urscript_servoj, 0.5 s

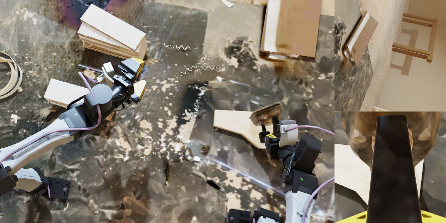R joints -9 59 45 -36 -17 -17, 291 -396 168, 66 19 -72, 26 -97 -2, 26. L joints -44 90 74 3 -12 -103, 383 72 319, 83 -52 -21, 28 5 96, 94. Camera 37 -63 1235, 25 4 -97, 16 -99 0
servoj([-0.1530, 1.0213, 0.7929, -0.6243, -0.2913, -0.2977]) # right
rq_move(184) # right
servoj([-0.7721, 1.5680, 1.2916, 0.0605, -0.2030, -1.8056]) # left
rq_move(0) # left

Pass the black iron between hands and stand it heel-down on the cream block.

servoj([-0.1463, 1.0439, 0.7418, -0.5268, -0.2768, -0.3019]) # right
rq_move(255) # right
